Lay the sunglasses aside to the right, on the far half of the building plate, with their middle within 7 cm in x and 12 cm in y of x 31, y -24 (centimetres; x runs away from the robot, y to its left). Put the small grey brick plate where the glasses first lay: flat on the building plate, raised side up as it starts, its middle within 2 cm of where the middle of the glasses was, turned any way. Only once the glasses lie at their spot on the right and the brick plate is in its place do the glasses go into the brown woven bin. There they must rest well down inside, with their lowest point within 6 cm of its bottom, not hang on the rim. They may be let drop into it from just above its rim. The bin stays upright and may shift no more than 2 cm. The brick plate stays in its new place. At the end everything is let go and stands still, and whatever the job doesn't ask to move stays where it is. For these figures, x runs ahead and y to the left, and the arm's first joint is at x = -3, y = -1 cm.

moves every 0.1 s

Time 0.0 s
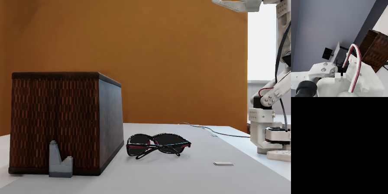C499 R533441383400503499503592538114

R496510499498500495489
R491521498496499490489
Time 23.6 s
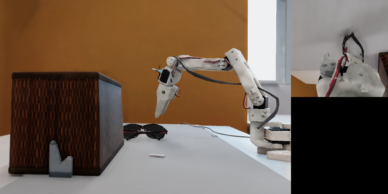C499 R508511434469592526464514408038

R500503498
R500503498
R500503498
R500503498
R499502498
R500502499
R500503498
R500503498
R500503499
R500502499
R500502499
R500503499
R500503499
R500503499
R500502498
R500502499
R500502499
R500502499
R496514500498500497500
R493524503496500495500
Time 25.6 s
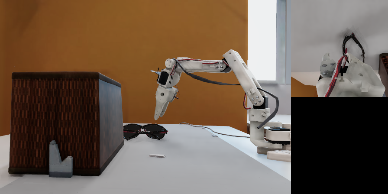C499 R507514435471593524464513407038

R495518501497499496500
R497512499
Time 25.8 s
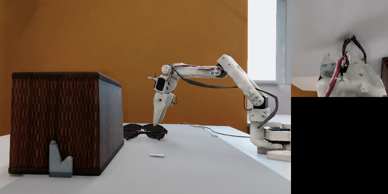C499 R506517436473593523465513407038

R497512499499499498500
R497512499498499498500
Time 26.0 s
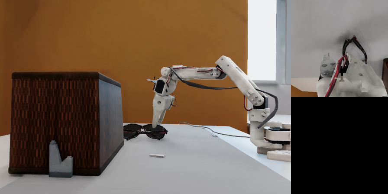C499 R506519436473594523465512407038

R498510498
R498504498500499499462
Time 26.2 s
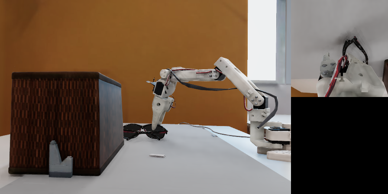C499 R506520436474594522465512407038

R499502498500499499462
R499503497499499499475
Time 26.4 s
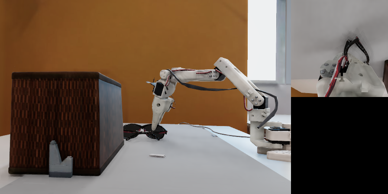C499 R506520436474594522465512407005

R499502498500499499494
R499502498
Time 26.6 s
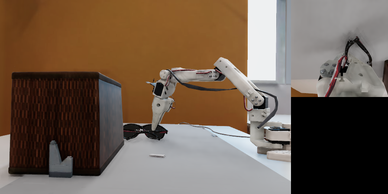C499 R506521436474594522465512407004

R499502498
R499502498
R501497496
